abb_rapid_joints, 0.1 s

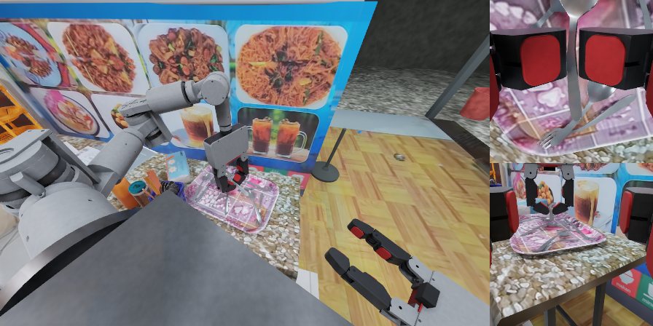R joints -20 39 -32 -87 38 -53 23, 450 -87 177, 27 96 1, 96 -27 1, 106. L joints -3 55 -11 -89 -97 99 -136, 494 353 56, -2 -10 -99, 98 -20 0, 1. Torso joints 495. Base. Head 35 43. Camera 123 32 665, 60 42 -68, 58 -82 0
T_ROB_R: MoveAbsJ [-19.7,38.7,-31.5,-87.4,38.3,-53.1,23.4], vmax, fine, tool0;
T_ROB_R: g_MoveTo 106.0;
T_ROB_L: MoveAbsJ [-2.7,54.8,-10.9,-88.8,-96.6,98.7,-136.5], vmax, fine, tool0;
T_ROB_L: g_MoveTo 1.4;
Set_torso [494.5];
Set_base [0.0,0.0,0.0];
Set_head [35.0,43.0];

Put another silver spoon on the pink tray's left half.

T_ROB_L: MoveAbsJ [-3.3,54.1,-11.3,-89.1,-97.1,99.4,-136.5], vmax, fine, tool0;
T_ROB_L: g_MoveTo 0.0;
Set_base [0.0,0.0,0.1];
